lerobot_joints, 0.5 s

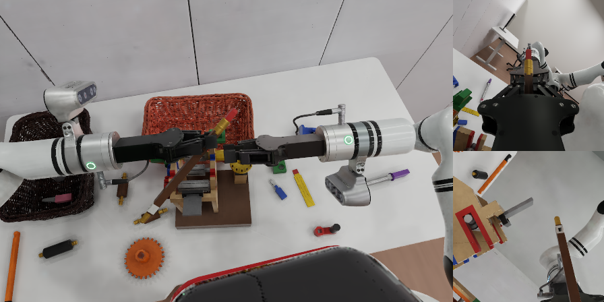R joints 18 110 -76 -85 -72 -87 -28, 320 -17 358, 12 99 -5, -68 12 72, 26. L joints -39 -92 101 53 -141 -87 53, 339 17 379, -9 -100 0, -75 6 66, 12. Camera 112 38 792, 44 -10 -89, -21 -98 0
{"right_j1.pos": 18.0, "right_j2.pos": 110.0, "right_j3.pos": -75.7, "right_j4.pos": -85.1, "right_j5.pos": -72.1, "right_j6.pos": -86.5, "right_j7.pos": -27.8, "right_grip.pos": 45, "left_j1.pos": -38.8, "left_j2.pos": -91.8, "left_j3.pos": 101.0, "left_j4.pos": 52.7, "left_j5.pos": -140.7, "left_j6.pos": -87.1, "left_j7.pos": 52.8, "left_grip.pos": 20}

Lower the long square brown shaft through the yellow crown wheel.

{"right_j1.pos": 21.3, "right_j2.pos": 111.7, "right_j3.pos": -75.6, "right_j4.pos": -79.1, "right_j5.pos": -71.2, "right_j6.pos": -88.0, "right_j7.pos": -36.7, "right_grip.pos": 47, "left_j1.pos": -38.8, "left_j2.pos": -91.8, "left_j3.pos": 101.0, "left_j4.pos": 52.7, "left_j5.pos": -140.7, "left_j6.pos": -87.1, "left_j7.pos": 52.8, "left_grip.pos": 0}
